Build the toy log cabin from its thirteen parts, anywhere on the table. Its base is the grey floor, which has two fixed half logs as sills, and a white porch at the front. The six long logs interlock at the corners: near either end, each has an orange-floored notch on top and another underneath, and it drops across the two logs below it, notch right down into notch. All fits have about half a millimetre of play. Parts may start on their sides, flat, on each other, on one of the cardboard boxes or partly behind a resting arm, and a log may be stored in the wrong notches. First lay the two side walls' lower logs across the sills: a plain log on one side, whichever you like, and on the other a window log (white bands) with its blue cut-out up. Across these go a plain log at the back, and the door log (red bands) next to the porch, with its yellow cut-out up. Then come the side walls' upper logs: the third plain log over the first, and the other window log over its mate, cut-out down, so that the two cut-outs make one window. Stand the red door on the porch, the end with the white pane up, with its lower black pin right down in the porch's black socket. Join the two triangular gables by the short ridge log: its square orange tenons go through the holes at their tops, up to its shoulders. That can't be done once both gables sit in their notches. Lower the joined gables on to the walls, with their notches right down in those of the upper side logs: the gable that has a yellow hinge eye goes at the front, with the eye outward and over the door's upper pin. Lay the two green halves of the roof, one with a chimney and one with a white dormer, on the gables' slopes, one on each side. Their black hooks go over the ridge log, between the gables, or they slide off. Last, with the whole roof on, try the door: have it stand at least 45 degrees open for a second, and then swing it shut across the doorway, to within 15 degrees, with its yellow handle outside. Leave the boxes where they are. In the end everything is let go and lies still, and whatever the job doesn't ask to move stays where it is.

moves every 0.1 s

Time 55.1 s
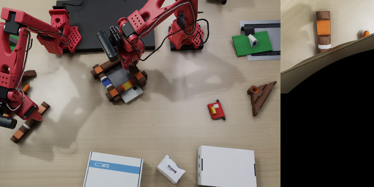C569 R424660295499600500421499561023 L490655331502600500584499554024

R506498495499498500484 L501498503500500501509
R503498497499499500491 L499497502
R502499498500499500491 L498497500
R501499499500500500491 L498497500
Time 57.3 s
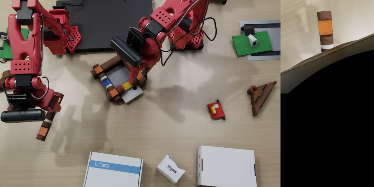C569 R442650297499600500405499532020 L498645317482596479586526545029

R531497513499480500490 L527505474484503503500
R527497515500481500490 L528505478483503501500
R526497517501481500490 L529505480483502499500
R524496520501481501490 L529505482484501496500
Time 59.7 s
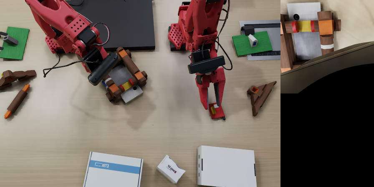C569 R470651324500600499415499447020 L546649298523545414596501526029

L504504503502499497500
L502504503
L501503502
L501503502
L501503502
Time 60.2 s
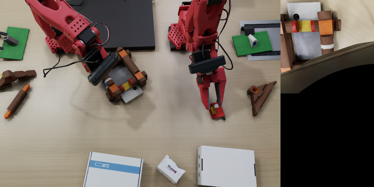C569 R470651324500600499415499447020 L547649298524544414596499527029

L502503503
L502502502
L500502501
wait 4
R499503499500503500490 L501506499500500500493
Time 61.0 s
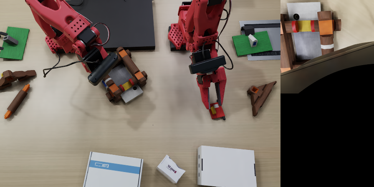C569 R470651324500600499415499447020 L547651299524547415596498527028

R498506498499506499490 L502510498499500500493
R497506498499507499490 L502507496497499499495
R498504498500505500490 L502501494497500499500
R500503499500503500490 L501501495
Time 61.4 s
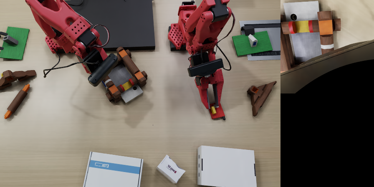C569 R470653324500600498414499449020 L547655299525549416596498527023

R499503499 L501503496
R499504499 L501504497
R500504499 L501503496497500500500
R499503499500503500490 L501502496497500500500
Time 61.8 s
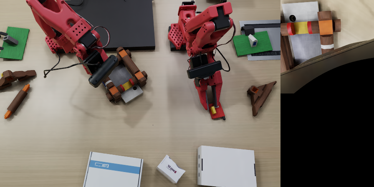C569 R470654324501600498413500450020 L547658300525549416596498527023

R499502499 L501499496497500499500
L501498496
L501498497
L501498497
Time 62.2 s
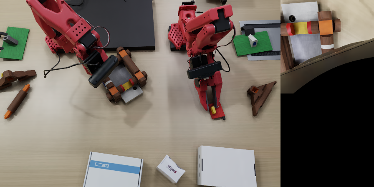C569 R470654324501600498413500451020 L547658299525548416596498527023

L501498497
L501498497
L501498497
L501499498
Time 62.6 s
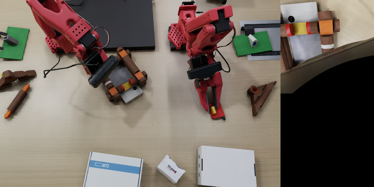C569 R470654324501600498413500451020 L547658299525548416596498527023

hold
hold
hold
R498499500500499500514 L497500499499501501477
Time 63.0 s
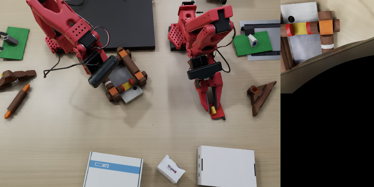C569 R470654324501600498412500452020 L548658299525547415596498527018

R497498500500498500511 L494499498499502502477
R497498500500498500508 L493500499500502502487
R500497499 L496500499500501502494
R500497500 L498500500500500501494
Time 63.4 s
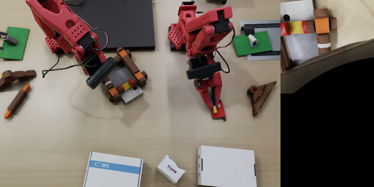C569 R469655324500600499412499452029 L547657298524547415596498526007

R501497500 L498499499500501501494
R501497500 L498500500
R501497499 L498499500
R502498499
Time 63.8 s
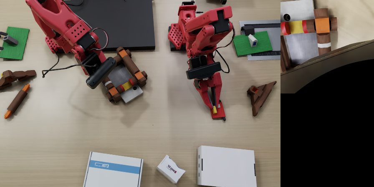C569 R469655324500600498412499452029 L547657298524546415597499526007

hold
hold
hold
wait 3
R501487499499500499500 L499494502
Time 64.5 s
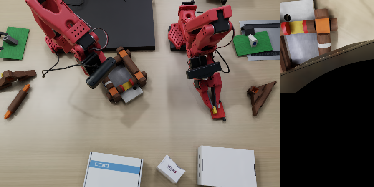C569 R469654324500600499413499452029 L547656297523545414597499526007

R502475498 L499488503502500501494
R498474491498506498500 L497483504503500502494
R491477487499511499500 L496479503502501503494
R484487484500515500500 L492474500501502505494
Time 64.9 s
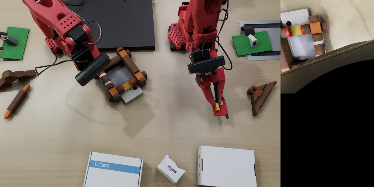C569 R466645321501600497408500461029 L545647298521547414597502525007

R482497483501516501500 L488470498501503507494
R486502488502512501500 L491477497501502505494
R483501488501513501500 L496489497496489522494
R477501485501517501500 L500496498492477540494
